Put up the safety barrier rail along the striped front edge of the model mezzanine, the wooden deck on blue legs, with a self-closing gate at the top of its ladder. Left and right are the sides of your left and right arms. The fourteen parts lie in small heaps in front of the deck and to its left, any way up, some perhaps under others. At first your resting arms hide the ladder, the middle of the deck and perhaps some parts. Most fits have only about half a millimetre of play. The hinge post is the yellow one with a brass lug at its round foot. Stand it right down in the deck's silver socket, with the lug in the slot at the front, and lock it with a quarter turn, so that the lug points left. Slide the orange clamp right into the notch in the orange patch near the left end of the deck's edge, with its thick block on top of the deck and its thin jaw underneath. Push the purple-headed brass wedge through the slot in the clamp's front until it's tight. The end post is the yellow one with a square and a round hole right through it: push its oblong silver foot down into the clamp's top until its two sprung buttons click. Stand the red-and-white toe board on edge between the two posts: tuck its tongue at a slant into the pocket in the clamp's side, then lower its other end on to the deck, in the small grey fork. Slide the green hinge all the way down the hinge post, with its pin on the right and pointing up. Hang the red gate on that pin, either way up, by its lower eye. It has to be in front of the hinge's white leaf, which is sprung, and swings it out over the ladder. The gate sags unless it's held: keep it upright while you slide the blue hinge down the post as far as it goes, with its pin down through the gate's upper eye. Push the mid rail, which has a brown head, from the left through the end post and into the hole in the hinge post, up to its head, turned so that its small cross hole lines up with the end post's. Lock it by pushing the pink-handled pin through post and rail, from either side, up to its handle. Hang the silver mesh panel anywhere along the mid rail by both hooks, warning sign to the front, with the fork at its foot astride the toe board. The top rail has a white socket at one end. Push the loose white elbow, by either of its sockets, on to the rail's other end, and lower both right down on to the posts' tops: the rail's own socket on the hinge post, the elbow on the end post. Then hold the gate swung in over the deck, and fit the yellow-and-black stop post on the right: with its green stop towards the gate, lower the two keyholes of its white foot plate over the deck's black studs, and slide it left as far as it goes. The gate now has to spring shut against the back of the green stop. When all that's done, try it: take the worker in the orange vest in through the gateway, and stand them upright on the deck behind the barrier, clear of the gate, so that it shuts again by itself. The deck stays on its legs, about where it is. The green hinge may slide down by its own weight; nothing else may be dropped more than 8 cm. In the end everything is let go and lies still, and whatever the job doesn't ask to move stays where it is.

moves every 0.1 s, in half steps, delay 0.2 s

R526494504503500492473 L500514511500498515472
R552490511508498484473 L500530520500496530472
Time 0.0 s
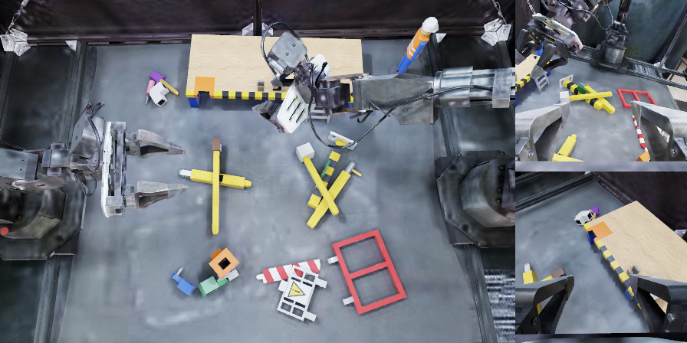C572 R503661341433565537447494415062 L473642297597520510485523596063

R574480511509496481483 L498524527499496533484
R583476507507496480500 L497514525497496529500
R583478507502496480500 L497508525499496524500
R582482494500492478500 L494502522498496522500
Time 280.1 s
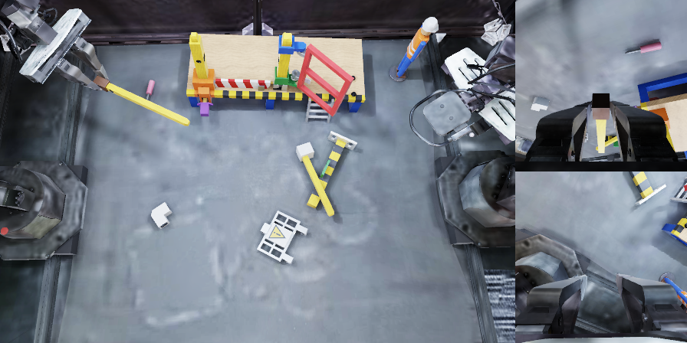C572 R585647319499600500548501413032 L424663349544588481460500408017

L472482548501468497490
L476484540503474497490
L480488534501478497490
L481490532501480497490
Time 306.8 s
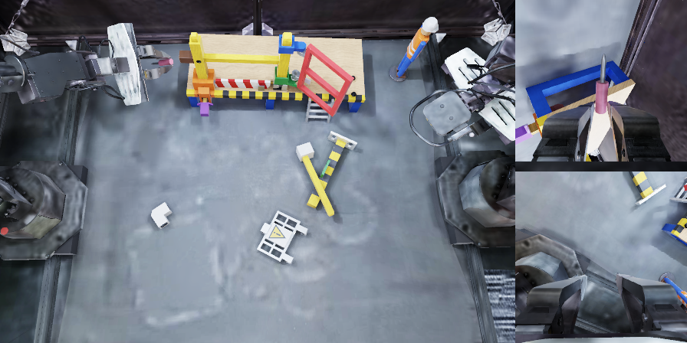C572 R585647319499600500548501413032 L454674369552567553513555418010

L527474439523544493490
L525474435522544491490
L525474429521544489490
L523476425521544489490
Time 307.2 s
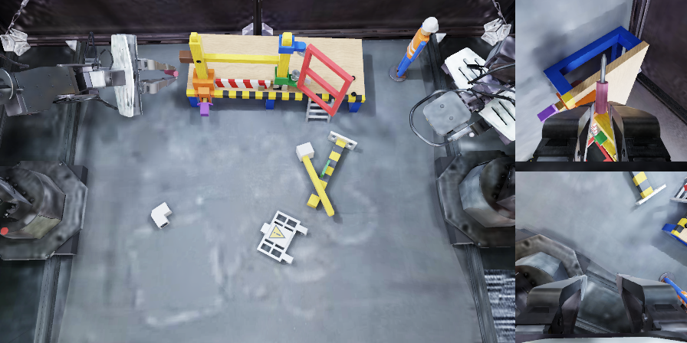C572 R585647319499600500548501413032 L458671359566559546495565424010

L519476421521542487490
L517476417521544487490
L513474412520544485490
L511474411520544485490
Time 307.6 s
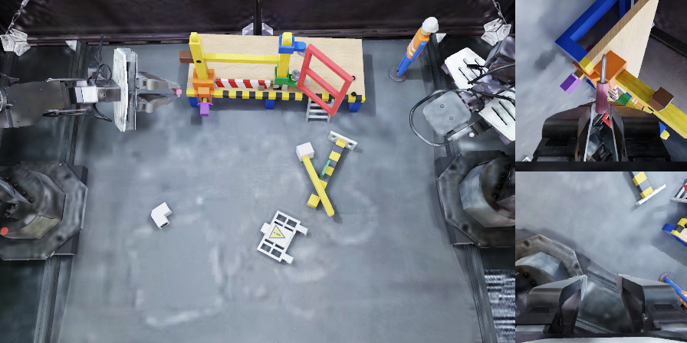C572 R585647319499600500548501413032 L461668347579550534481574435010

L508474414522542484490
L507474417522542484490
L510472435524540484490
L514470451524538484490
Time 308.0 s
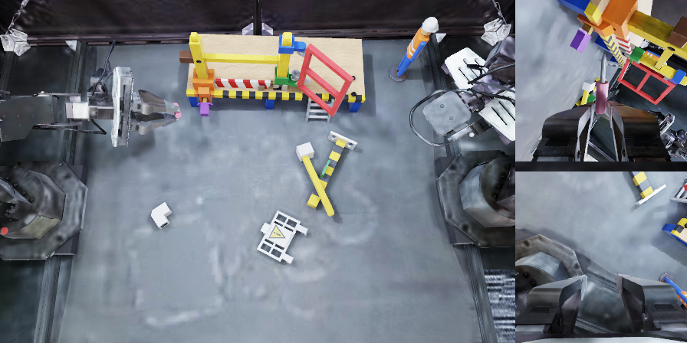C572 R585647319499600500548501413032 L463665332590541518472583451010

L523472488529532486490
L531474517533530486490
L534474546534524488490
L531478554530518490490
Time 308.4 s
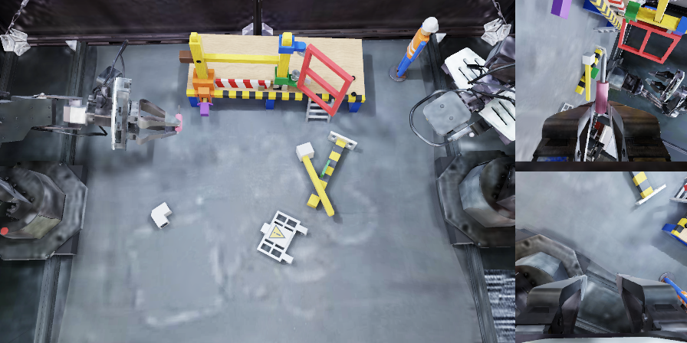C572 R585647319499600500548501413032 L465661325595532504470591472010

L526482548525514492490
L521486541520512492490
L518486534518510492490
L515488531515506494490
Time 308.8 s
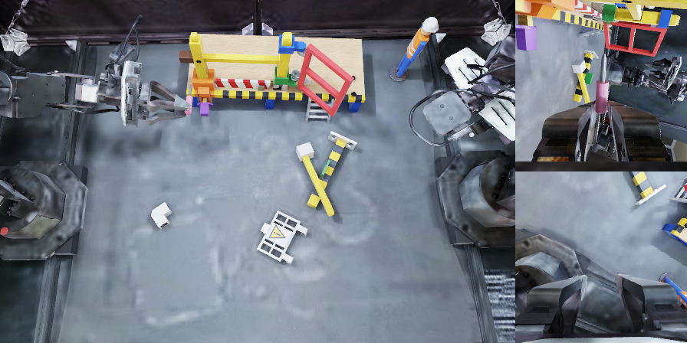C572 R585647319499600500548501413032 L470659333596528499472595490010

L511488521510506494490
L510488520508504494490
L508488518507502495490
L507490521505502496490
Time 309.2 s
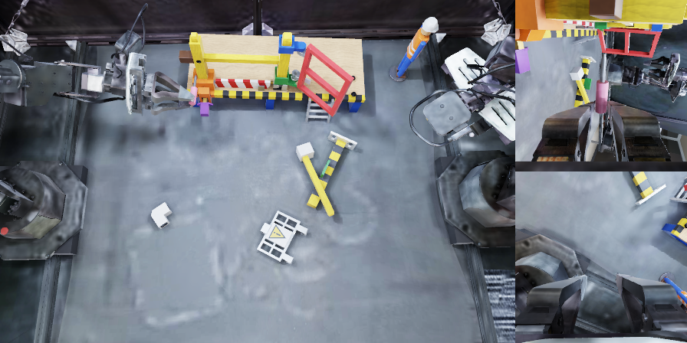C572 R585647319499600500548501413032 L471659337596527498473596496010

L507490521505502496490
L506490519505502496490
L505488513
L505488507
